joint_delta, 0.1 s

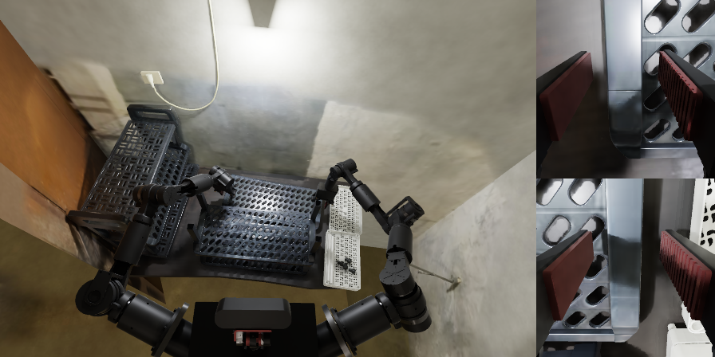R joints -45 55 62 -62 57 86 39, 587 -335 83, 4 0 -100, -19 -98 -1, 50. L joints -9 77 53 -48 -143 40 -28, 654 183 73, 21 -4 -98, -20 -98 0, 50. Camera -93 -11 1461, 52 -2 -85, 0 -100 3

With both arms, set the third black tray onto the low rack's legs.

R501505499508497497496501 L507502498508500500505501
